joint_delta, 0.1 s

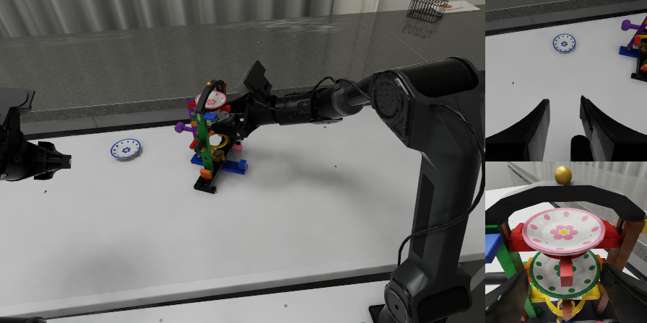R joints 11 111 -63 -80 -53 52, 411 -28 156, 37 86 -35, 92 -40 -1, 69. L joints -9 48 -46 0 45 0, 240 263 226, 70 -5 -71, -13 -99 -6, 32. Camera -172 -31 582, 72 -4 -70, -9 -99 -4

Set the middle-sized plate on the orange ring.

R501508500506496488493 L500500500500500500501
